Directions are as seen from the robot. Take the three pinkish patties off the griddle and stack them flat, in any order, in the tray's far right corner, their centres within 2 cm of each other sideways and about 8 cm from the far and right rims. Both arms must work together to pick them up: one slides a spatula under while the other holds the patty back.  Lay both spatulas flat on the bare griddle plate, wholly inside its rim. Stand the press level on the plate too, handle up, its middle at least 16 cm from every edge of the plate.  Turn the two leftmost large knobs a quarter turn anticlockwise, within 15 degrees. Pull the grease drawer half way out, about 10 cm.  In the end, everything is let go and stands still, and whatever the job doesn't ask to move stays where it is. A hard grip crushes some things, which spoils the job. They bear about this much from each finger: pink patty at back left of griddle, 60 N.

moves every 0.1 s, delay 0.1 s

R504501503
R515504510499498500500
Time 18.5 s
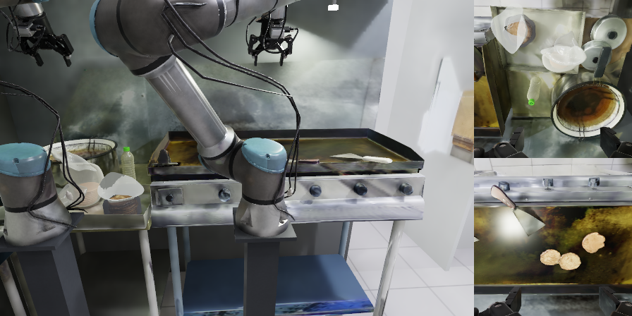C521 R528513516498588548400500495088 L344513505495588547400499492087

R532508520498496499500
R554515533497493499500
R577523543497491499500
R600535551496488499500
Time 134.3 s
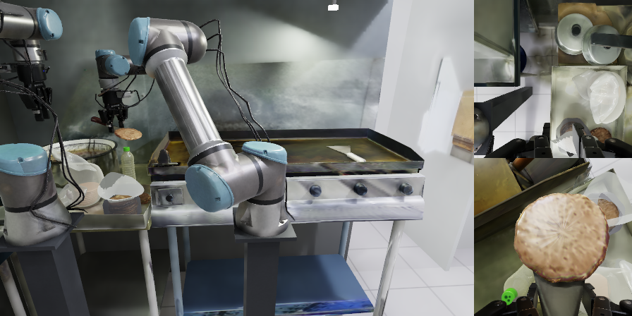C521 R368584547500600499459499409054 L338553480500600500494500600029

R497613504
R501627499
R505623494
R507608492
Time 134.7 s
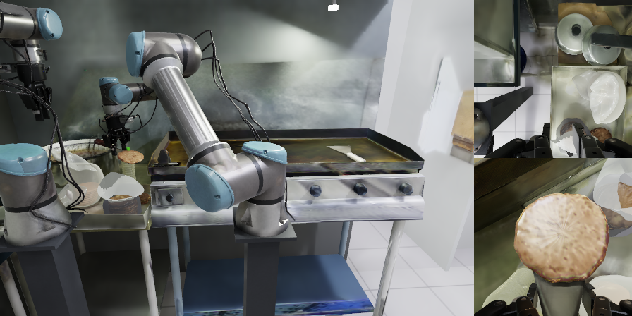C521 R367615548500600499459499409054 L338553480500600500494500600029

R506579493
R505549495
R503526497
R502513498
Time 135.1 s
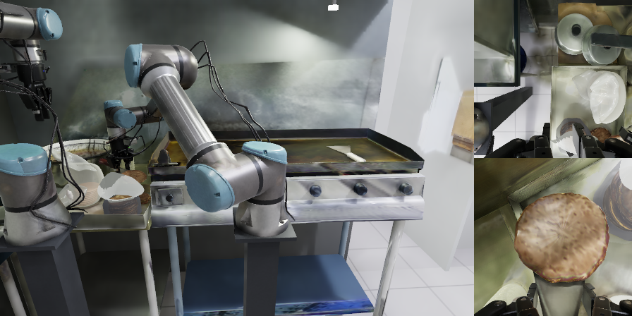C521 R369633547500600499459499409054 L338553480500600500494500600029

R501506499
R501503499
hold
hold
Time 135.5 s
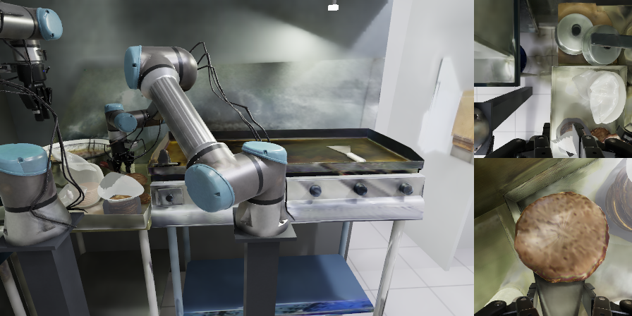C521 R369636547500600499459499409054 L338553480500600500494500600029

R500498500
R499498501
R499498501
R499498501
R499498501
R499498501
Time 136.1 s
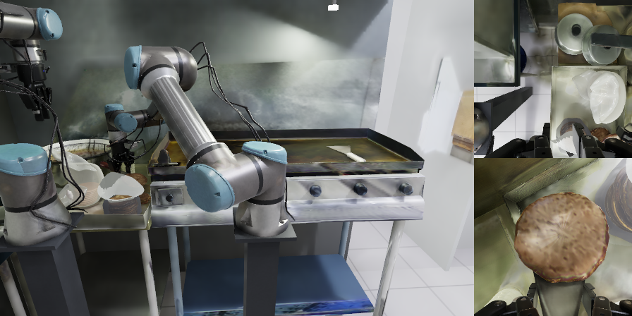C521 R369636547500600499459499409054 L338553480500600500494500600029

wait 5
R502505497501500501490
R504511495
R505516492501500502490
R506520490
R506519491
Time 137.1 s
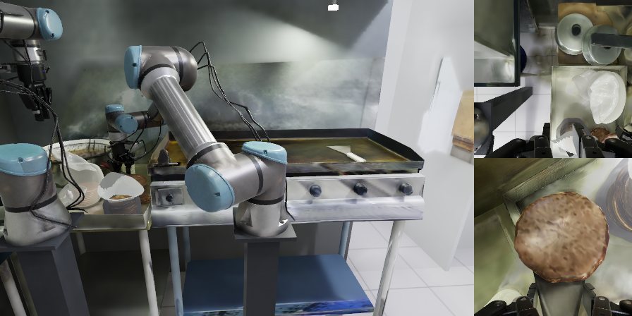C521 R369637546499600500459499409054 L338553480500600500494500600029

R506520490501500502490
R506521490
R507522490501500502490
R507523490
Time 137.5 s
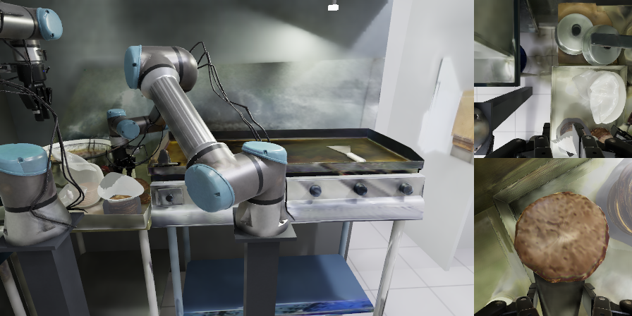C521 R370641544497600501459500409054 L338553480500600500494500600029

R507522490500500502490
R506518492501500504490
R505513494501500505490
R504509496502499507490
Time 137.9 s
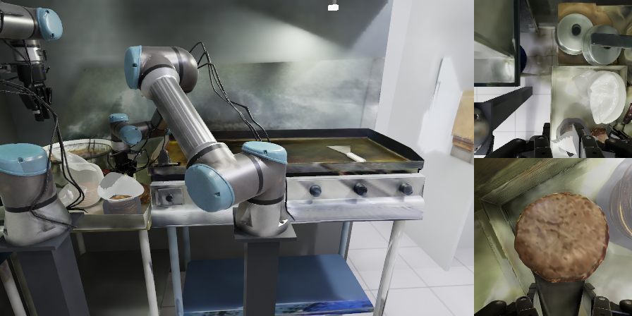C521 R372646542495600502459499409054 L338553480500600500494500600029

R503505497503499508490
R500497500505500512490
R498490501506500516490
R492488504506502515490
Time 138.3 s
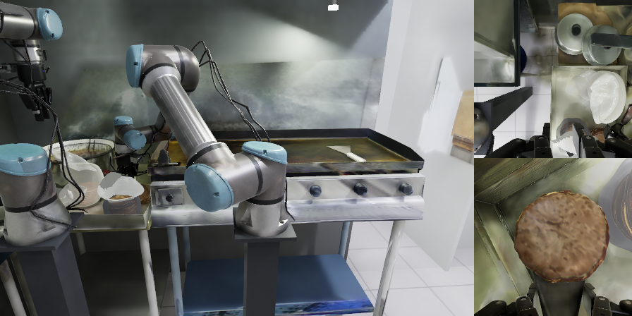C521 R372647541488599504459499409054 L338553480500600500494500600029

R488488507505504513490
R484490509504506510490
R482491510503507508490
R481492511503508507490
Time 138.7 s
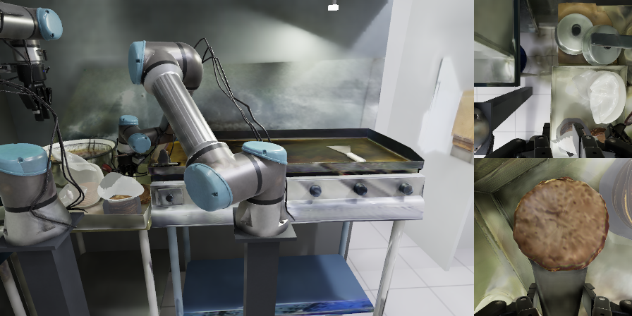C521 R370644542477597509457498410054 L338553480500600500494500600029

R481494511502508506490
R480495511502508505490
R479496511502508504490
R479496511502508504490
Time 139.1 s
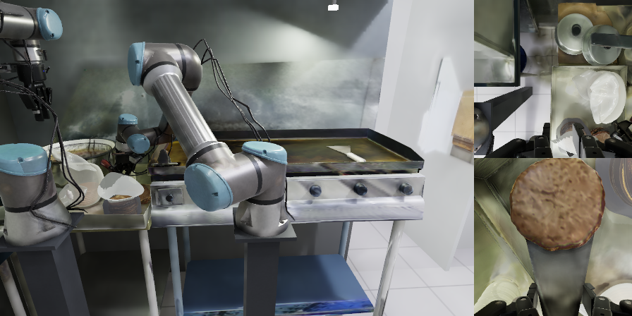C521 R364641546472595513451498413054 L338553480500600500494500600029

R479496512502508504490
R479496512502509504490
R479496512502509504490
R480497511502508504490
